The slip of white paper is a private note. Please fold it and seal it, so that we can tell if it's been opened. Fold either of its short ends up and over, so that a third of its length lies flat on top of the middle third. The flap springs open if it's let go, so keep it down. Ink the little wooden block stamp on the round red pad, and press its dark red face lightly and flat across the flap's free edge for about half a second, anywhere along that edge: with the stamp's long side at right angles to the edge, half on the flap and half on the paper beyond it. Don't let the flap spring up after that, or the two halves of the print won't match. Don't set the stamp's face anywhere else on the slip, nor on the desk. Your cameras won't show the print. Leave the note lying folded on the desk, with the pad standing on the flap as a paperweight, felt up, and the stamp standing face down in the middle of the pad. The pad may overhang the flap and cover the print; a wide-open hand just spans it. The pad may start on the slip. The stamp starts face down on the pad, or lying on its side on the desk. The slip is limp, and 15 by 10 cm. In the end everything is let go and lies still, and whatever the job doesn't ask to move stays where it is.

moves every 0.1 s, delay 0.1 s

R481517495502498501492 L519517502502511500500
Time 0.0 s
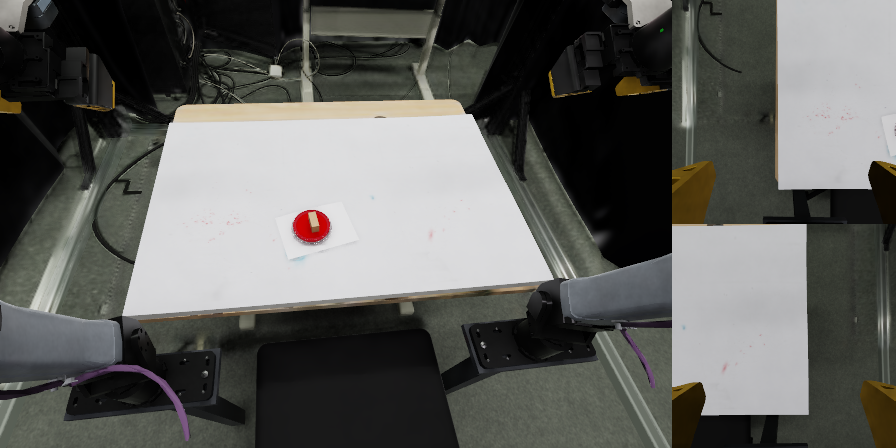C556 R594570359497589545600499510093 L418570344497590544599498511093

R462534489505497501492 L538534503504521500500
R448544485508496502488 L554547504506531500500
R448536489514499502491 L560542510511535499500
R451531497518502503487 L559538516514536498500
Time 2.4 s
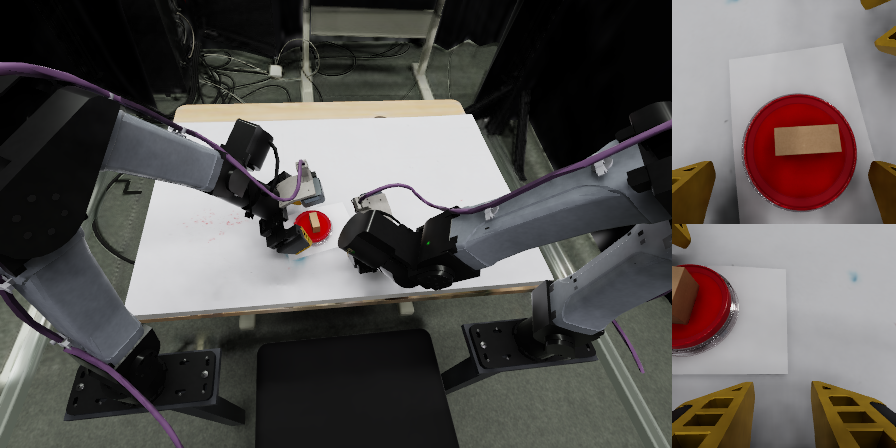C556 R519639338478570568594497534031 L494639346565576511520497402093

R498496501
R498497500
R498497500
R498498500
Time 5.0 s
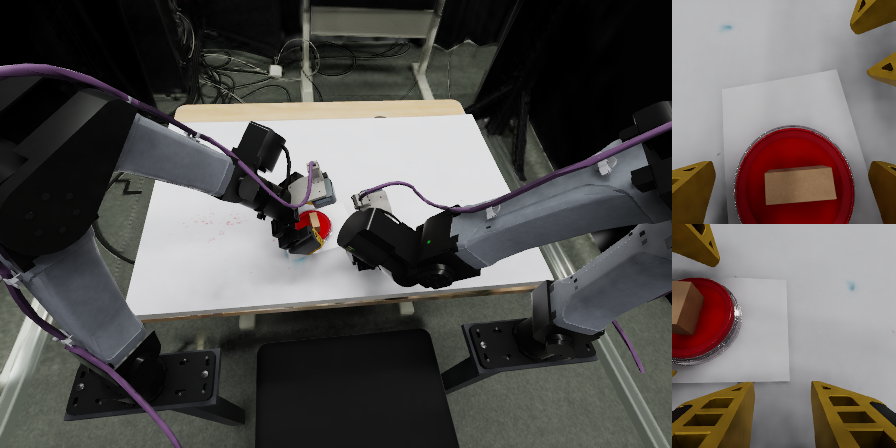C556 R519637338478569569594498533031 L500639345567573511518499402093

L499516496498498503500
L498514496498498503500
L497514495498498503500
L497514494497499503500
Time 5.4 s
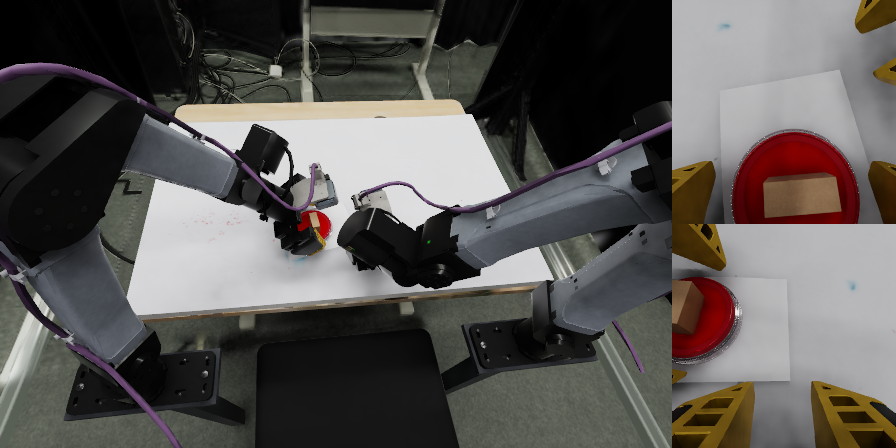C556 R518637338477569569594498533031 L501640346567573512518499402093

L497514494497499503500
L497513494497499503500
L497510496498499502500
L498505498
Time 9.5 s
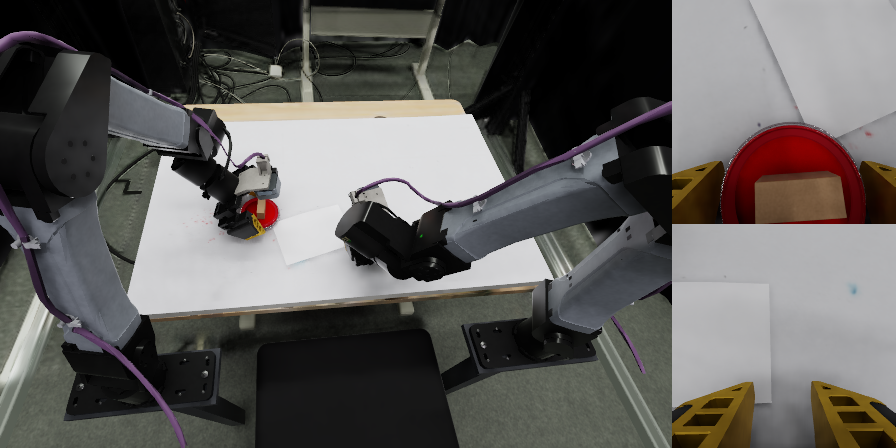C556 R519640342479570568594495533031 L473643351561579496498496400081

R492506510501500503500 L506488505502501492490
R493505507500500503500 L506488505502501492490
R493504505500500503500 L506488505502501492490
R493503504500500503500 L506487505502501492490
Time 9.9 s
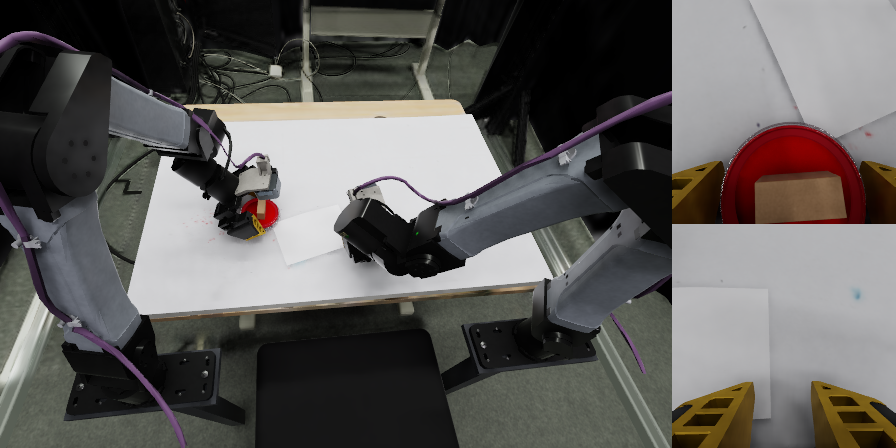C556 R518641344479570569594496533031 L473643351561579496498496400081

R494503504 L505487505502501492490
R495504504 L505488505502501493490
R496504504 L504489505502501495490
R497503503 L504492503501501496490
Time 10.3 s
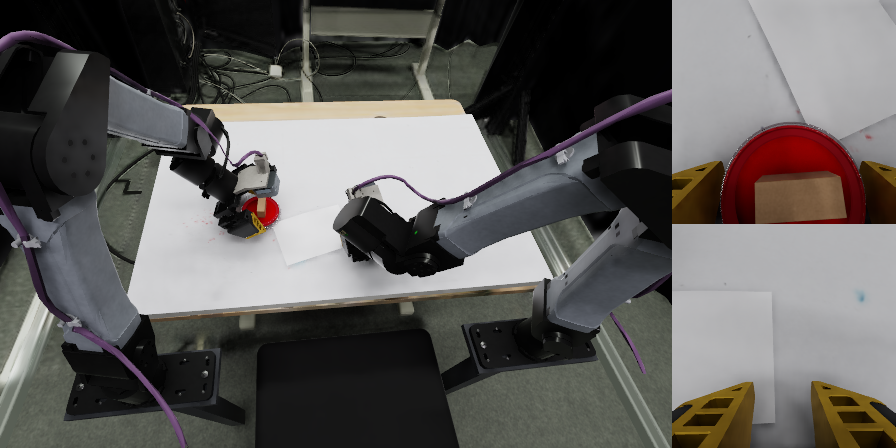C556 R517641344479570568594497533031 L473642352564577496498497400081

R497501501 L502495500
R498500501 L501498498
L500499498
hold
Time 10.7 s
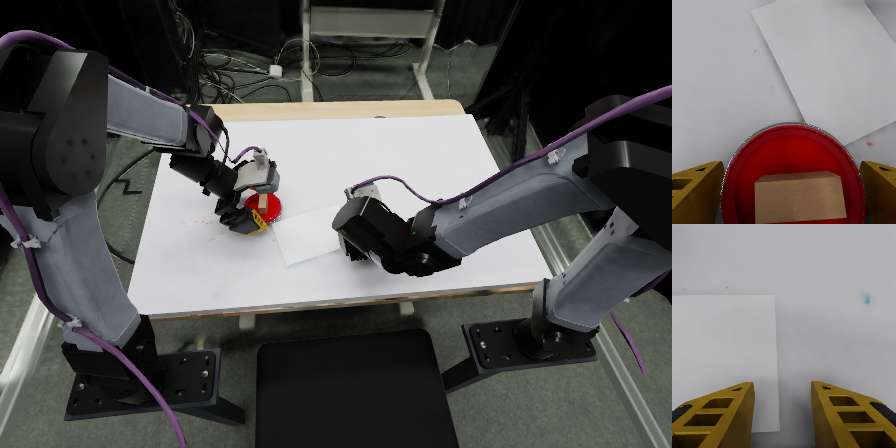C556 R516641345477569569594498533031 L474640353567574496496498400081

hold
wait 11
R499500498500498500500 L498500496
R497499497500497500500 L497499493
R497499496500497500500 L497499491
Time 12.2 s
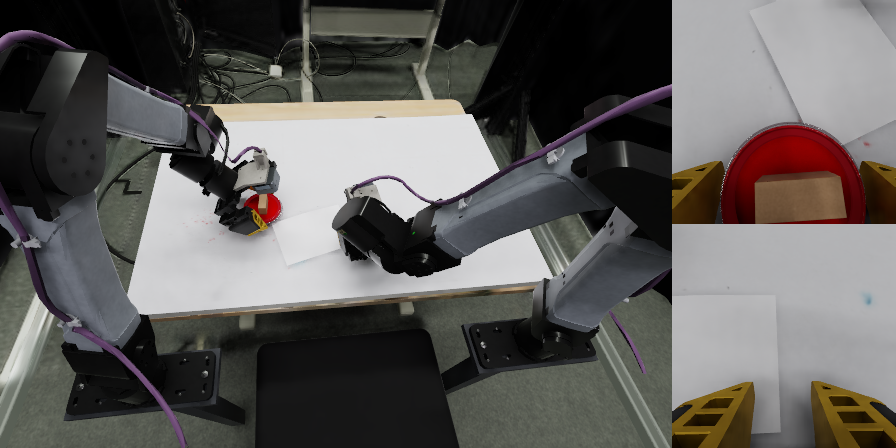C556 R516641345477569569594498533031 L474640352567574496496498400081

R497499497 L496499488
R497499497500497500500 L496498486
R496500497 L496497485
R496500497 L497497488
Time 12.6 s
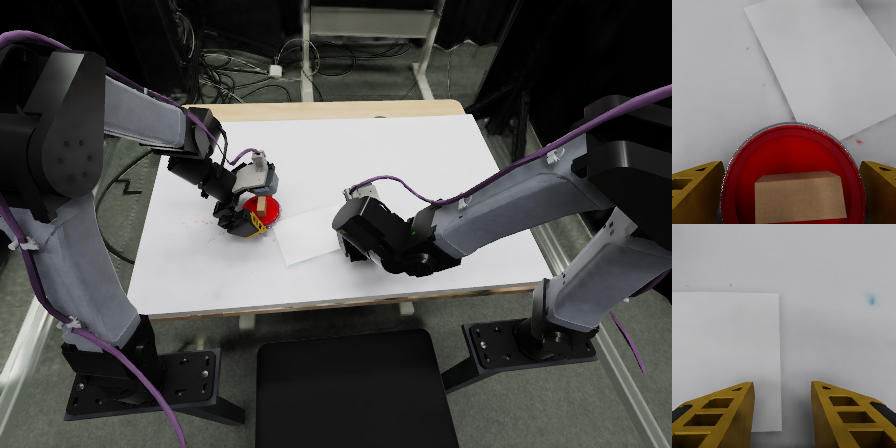C556 R516642345477570568594497535031 L474640351567574495497497400081

R497501497 L497498490
R497503497 L498499492
R497502498 L498499493
R498502498 L498499493
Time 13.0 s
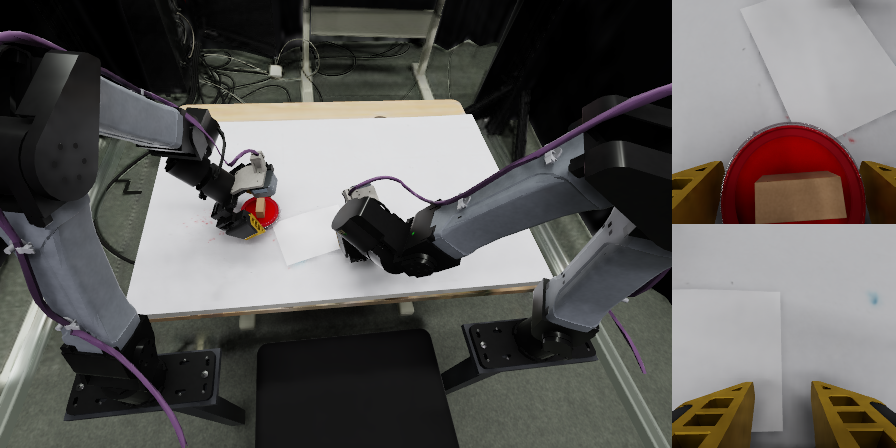C556 R515642345476570568593497536031 L473639350567574496497497400081

R498500498 L498499493
R498500498 L498499495
R498500497 L499500498
R498500497
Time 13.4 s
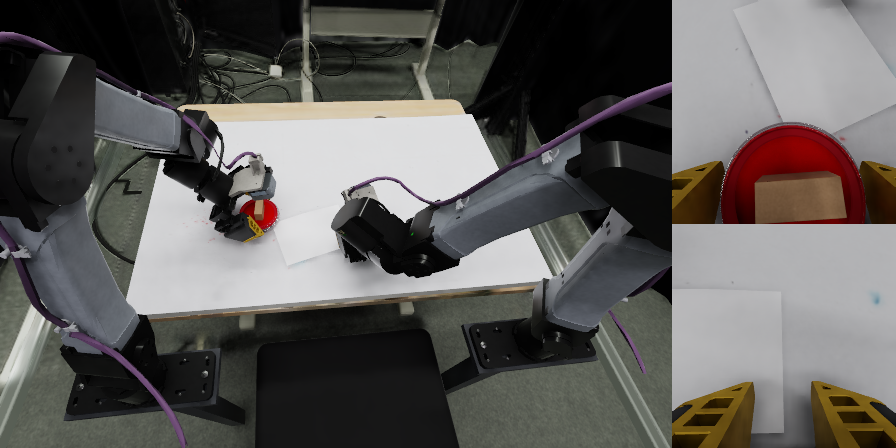C556 R515642345476570568593497536031 L473639348567574496497497400081

R499501498
hold
R501501498
R502502498
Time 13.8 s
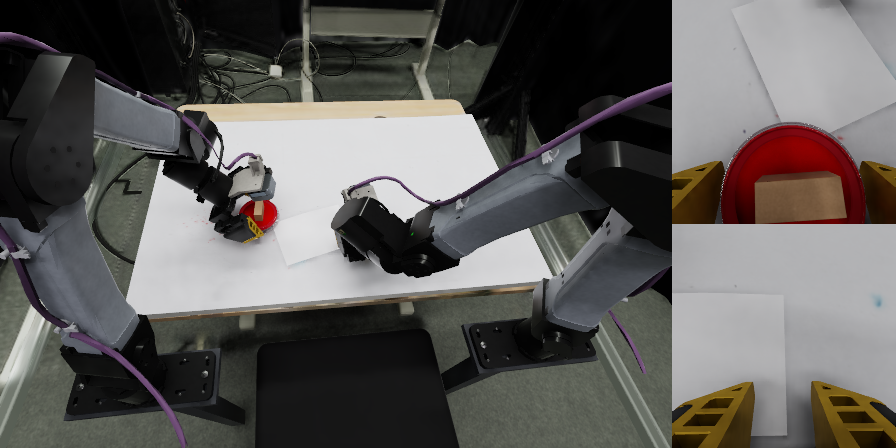C556 R515642345475569568593498536031 L473639348567574496497497400081

R502502498
R501502498
hold
hold
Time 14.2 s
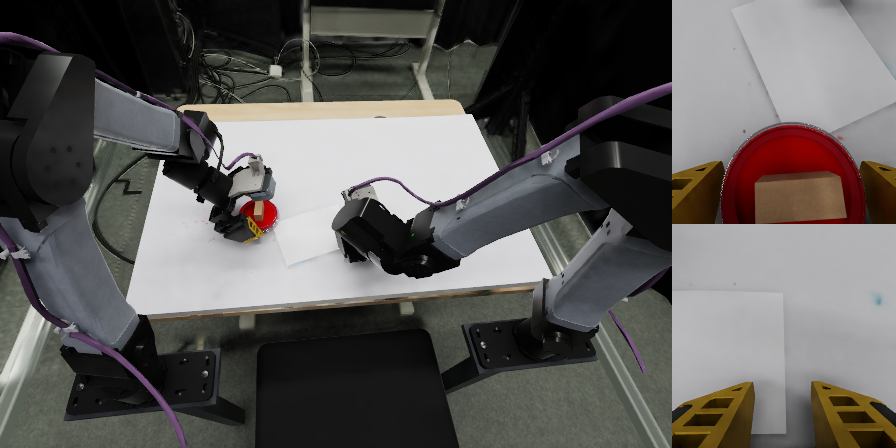C556 R515642345475569568593498536031 L473639348567574496497497400081

hold
hold
hold
hold
hold
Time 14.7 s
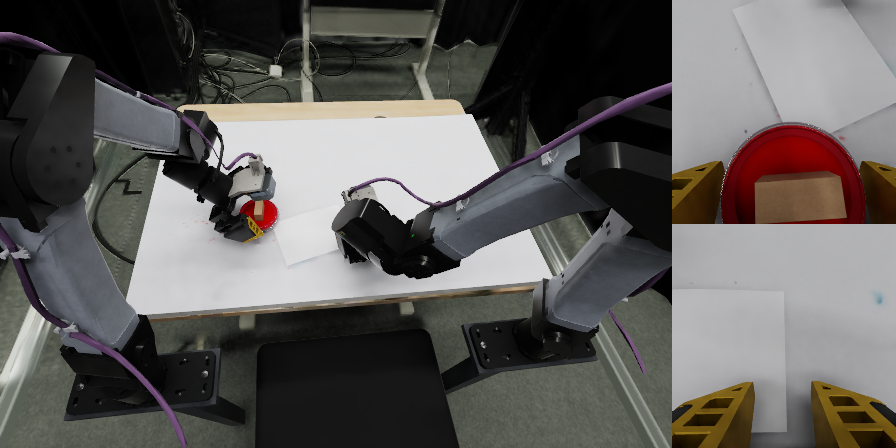C556 R515642344475569568593498536031 L473639348567574496497498400081

R500501499
R499502498500499500500
R499502498
R499503499
R499503500
R499503500
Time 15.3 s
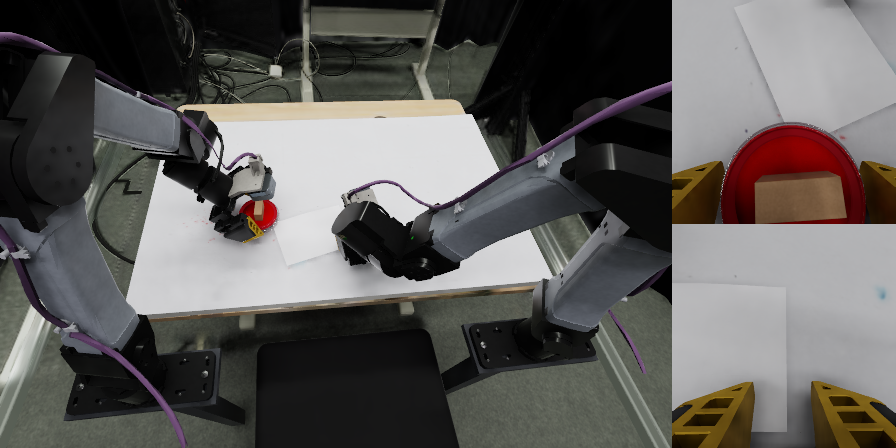C556 R515644344475570567593498537031 L473639348566575496497498400081

R499503500
R499504500
R500505500
R500500500
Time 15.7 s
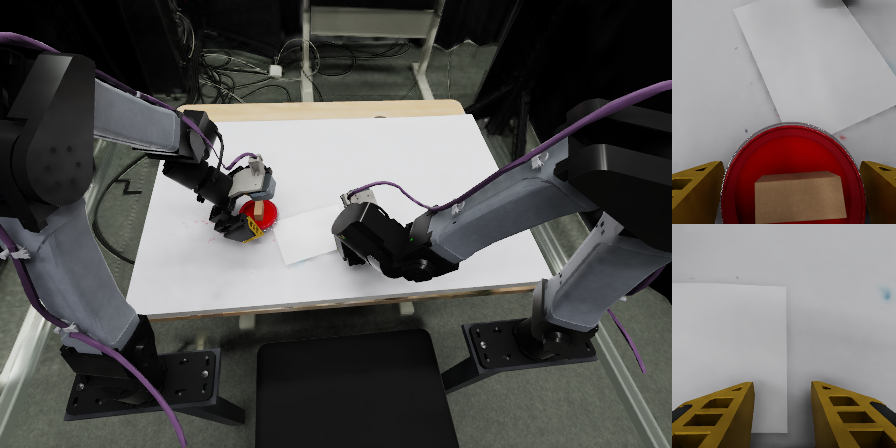C556 R514644344474569568593499537031 L473639348566575496497498400081

R500500500500500500500
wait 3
R501500500
R501499500
R501499500500500500470
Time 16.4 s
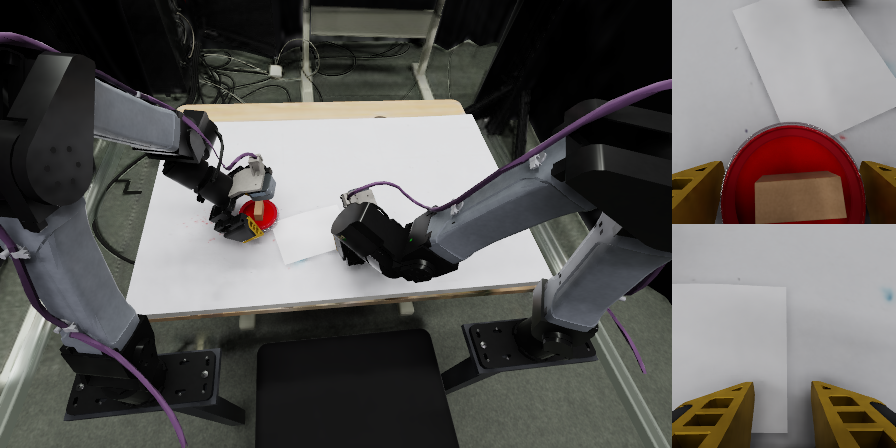C556 R514644344474568568593499537031 L473639348566575496497498400081

R501499500500500500470
R501500499500500499489
R501500499499500499493
R501500499499500499493
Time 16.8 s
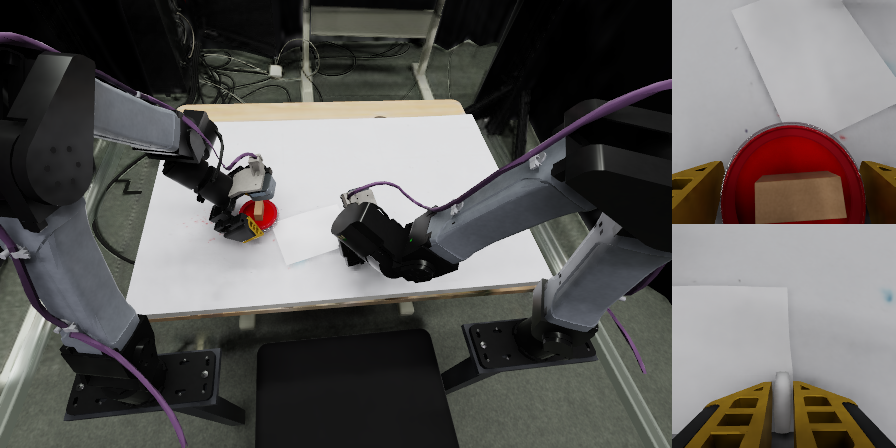C556 R514644344474568568593499537008 L473639348566575496497498400081

R501500499500500499493
R501493499
R500487499
R499480499
R496475500
R490471501
R485469501502501502493
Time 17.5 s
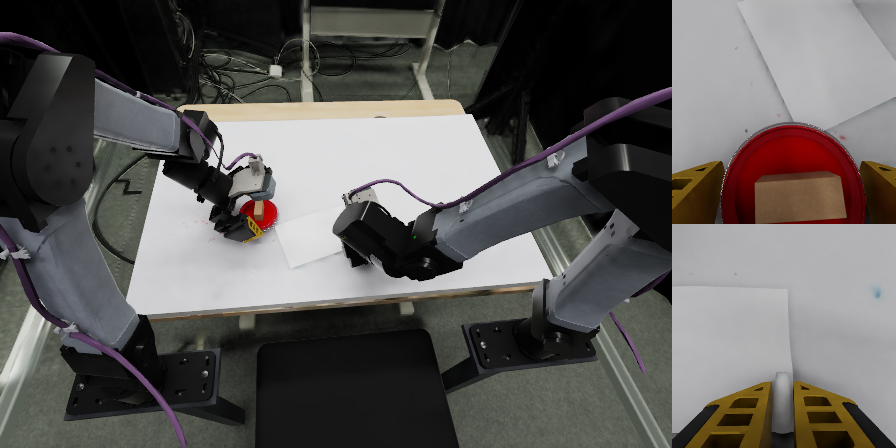C556 R515642343476570567593496537008 L473639348566575496497498400081

R483471500 L499504501
R484474499502501502493 L499507502
R488478501502503503493 L499508503
R490480502502504503493 L499510502
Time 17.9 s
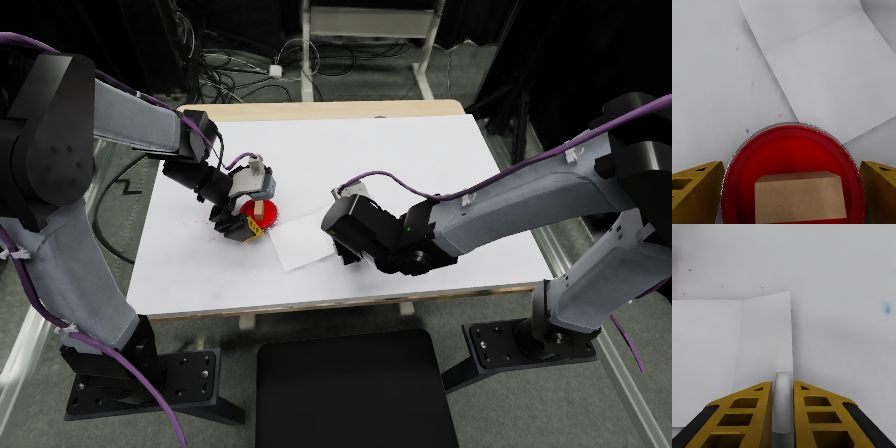C556 R511637341475571566591495540008 L473639348567575497497499400081

R489480504503504504493 L498511501
R487480504503504504493 L498512500
R488481504503504504493 L498514499
R490484505503504504493 L498513499
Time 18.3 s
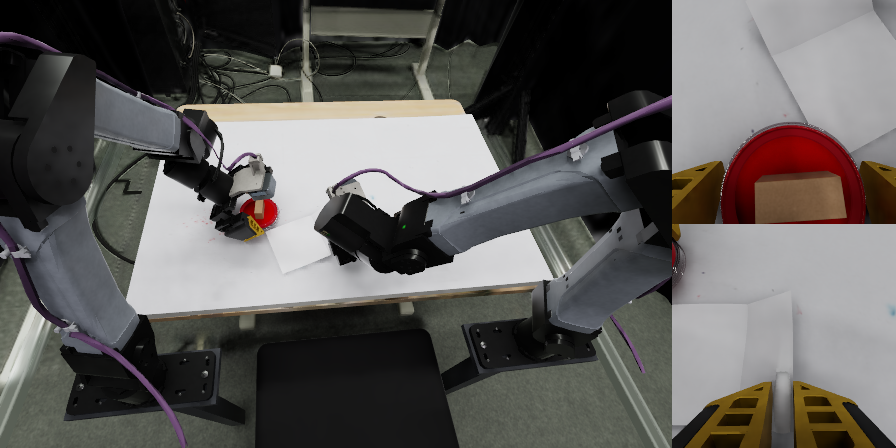C556 R509636340474571565591496541008 L473639349567575498497500400081

R494487506503504503493 L498514499
R496488506503505503493 L498515499
R495488506503505503493 L498514498
R495488507504504503493 L499513498
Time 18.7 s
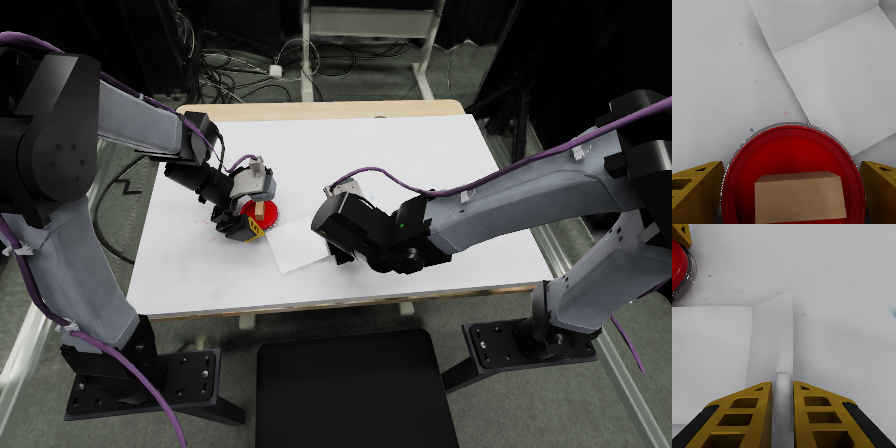C556 R508635340474572565591496540008 L473641349567575498497500400081

R494488507504504504493 L499510499
R495490506503503503493 L499510499
R497493504502502502493 L498509499
R498496502 L498510498
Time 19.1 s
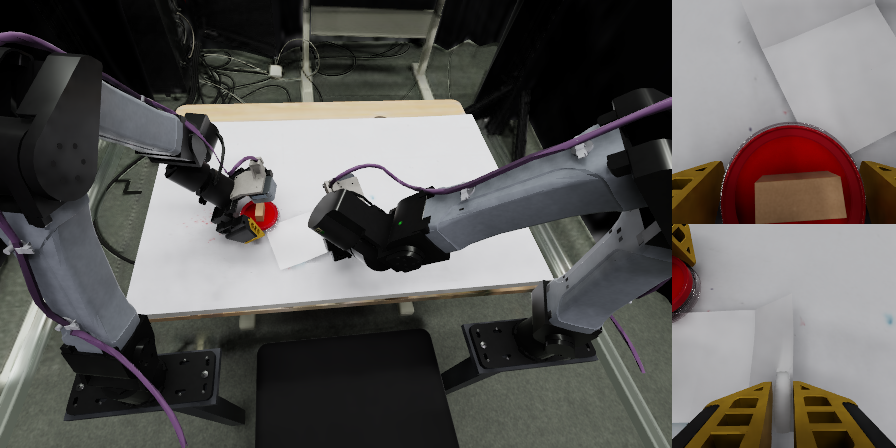C556 R507632341475569567592497538008 L473642349567575498497500400081

L499508499
L499504500
L499502500
L499502500
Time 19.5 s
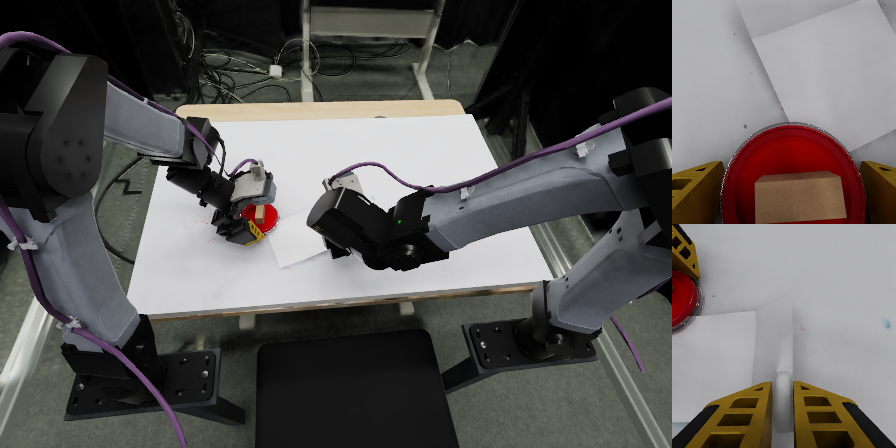C556 R507632342475568568593497537008 L473643349567574496497498400081

hold
hold
hold
hold
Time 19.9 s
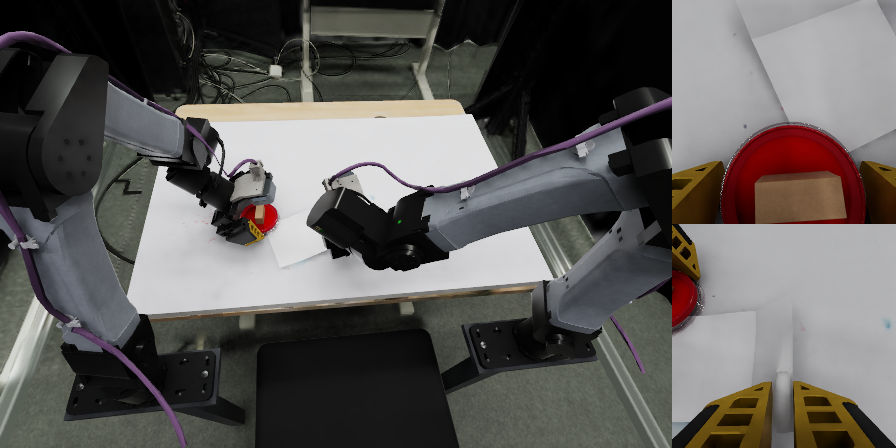C556 R507632341475568568593497537008 L473643349567574496497498400081

R494496497
R488491495
R481490492
R479495491
R482505491499502498493
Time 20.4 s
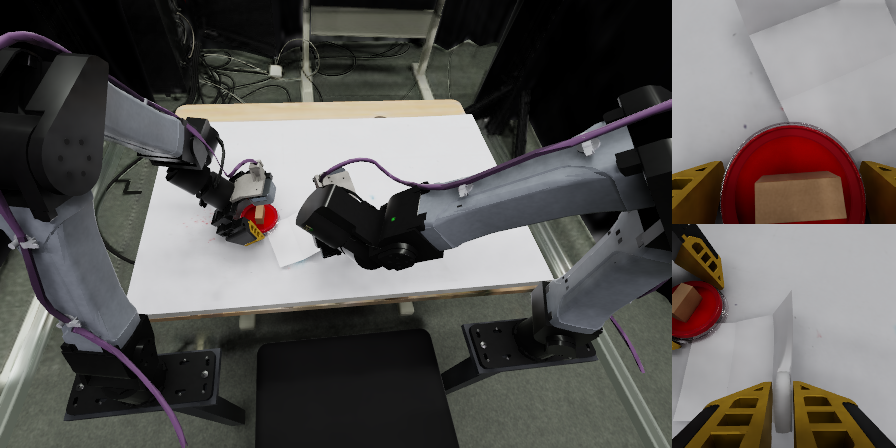C556 R501628340472567568592499539008 L473643349567574496497498400081

R485512492499502497493
R493511496500503497493
R495512497500502497493
R496512498500502498493
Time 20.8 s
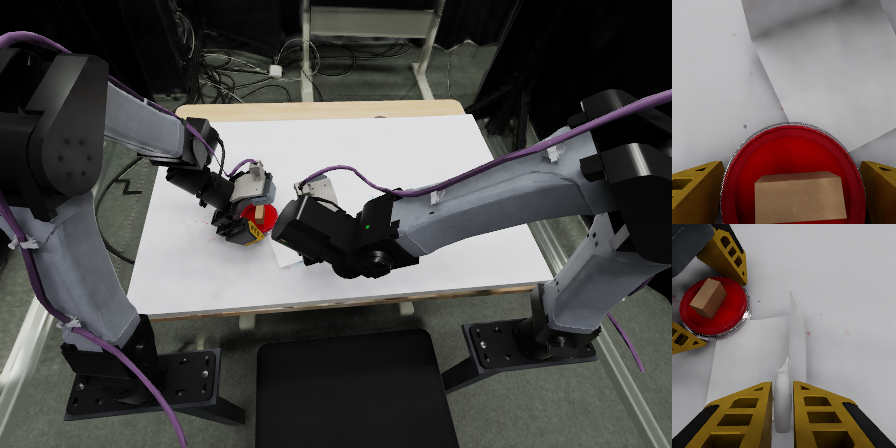C556 R495629337472568568592499539008 L473643349567574496497498400081

R495514498
R495513498
R496511499
R495509499
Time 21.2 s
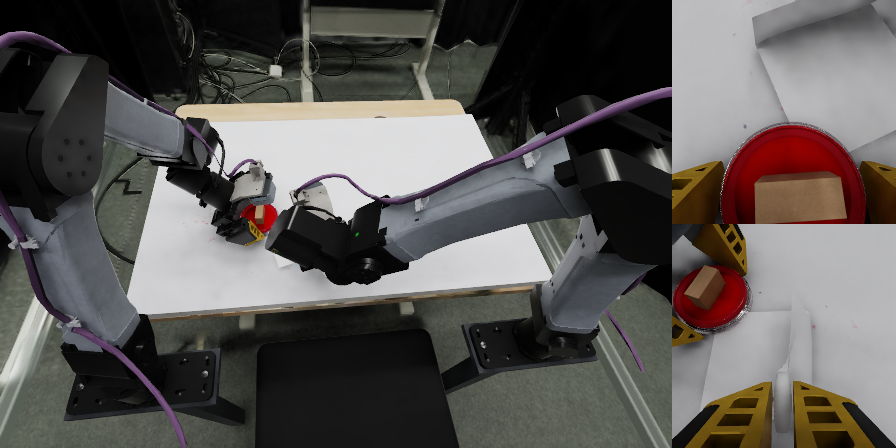C556 R494633336474569568593497538008 L473643349567574496496498400081

R495509500
R495511500
R496510500
R497508500
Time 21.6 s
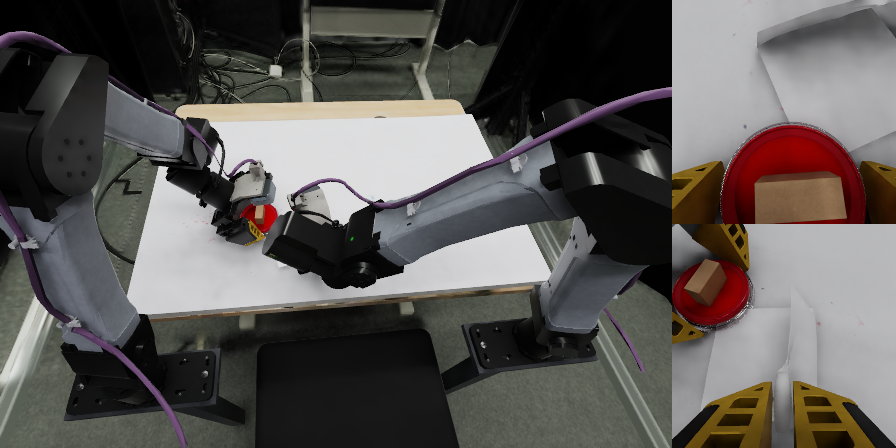C556 R493634335475569568593497538008 L473643349567574496496498400081

R498506501
R499506501
R499506501
R499506501
